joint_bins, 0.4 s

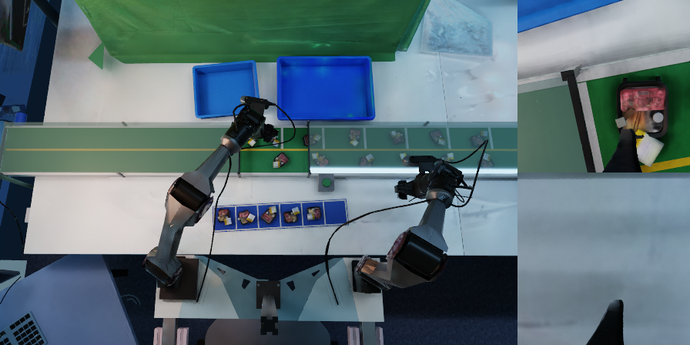R joints -31 90 -56 2 61 -33, 236 -434 94, -1 0 -100, 2 -100 0, 67. L joints -34 127 -111 4 68 -24, 426 41 88, 19 -5 -98, -19 -98 1, 54. Camera 13 2 1231, 24 3 -97, 2 -100 -2

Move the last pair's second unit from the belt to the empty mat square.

128 128 128 128 128 128 174 129 136 121 129 129 126 137
